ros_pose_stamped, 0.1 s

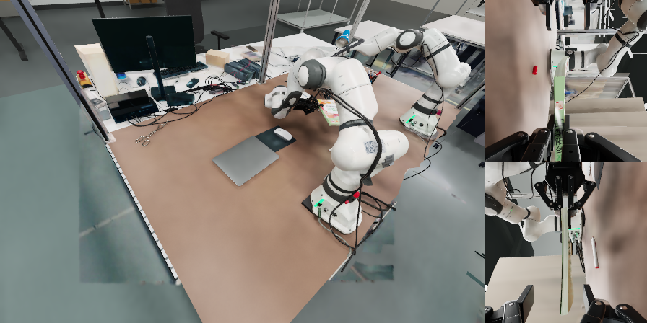R 447 -107 130, -68 74 0, 1 0 -100, 61. L 411 58 122, -65 -76 0, 0 0 100, 11. Camera -49 1145 767, 46 -47 -76, -63 -77 9
right_pose: {position: {x: 0.4470, y: -0.1071, z: 0.1305}, orientation: {x: -0.659, y: -0.259, z: 0.255, w: 0.659}}
right_gripper: {position: 0.0613}
left_pose: {position: {x: 0.4107, y: 0.0584, z: 0.1217}, orientation: {x: 0.662, y: -0.248, z: -0.245, w: 0.664}}
left_gripper: {position: 0.0115}

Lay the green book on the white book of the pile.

right_pose: {position: {x: 0.4468, y: -0.1071, z: 0.1304}, orientation: {x: -0.659, y: -0.259, z: 0.255, w: 0.659}}
right_gripper: {position: 0.0612}
left_pose: {position: {x: 0.4089, y: 0.0581, z: 0.1291}, orientation: {x: 0.663, y: -0.246, z: -0.250, w: 0.661}}
left_gripper: {position: 0.0000}
